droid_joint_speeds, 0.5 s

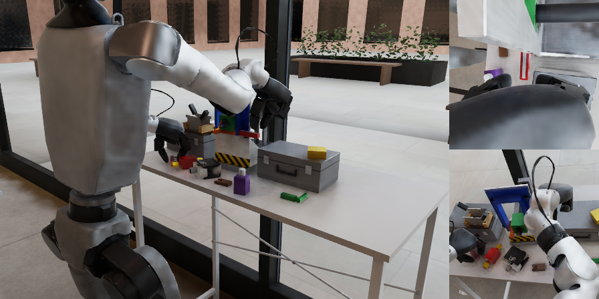R joints -63 -21 44 28 -45 47 45, 392 -81 144, -21 23 -95, 98 12 -18, 31, tips -25 67 129, -26 107 126, -56 47 56. L joints -48 43 -81 48 20 -11 26, 332 187 12, 1 -1 -100, 75 -66 2, 23, tips 11 62 125, 8 90 129, 44 34 51. Camera -389 -638 381, 72 62 -30, 65 -76 0

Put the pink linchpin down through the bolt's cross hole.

[0.00, 0.00, 0.00, 0.00, 0.00, 0.00, 0.00, 0.70, 0.000, 0.000, 0.000, 0.000, 0.000, 0.000, 0.000, 0.000, 0.000, 0.00, -0.03, 0.00, 0.06, 0.00, -0.03, 0.01, 1.00, -0.003, 0.015, -0.004, -0.004, -0.014, -0.005, 0.000, 0.000, 0.000]
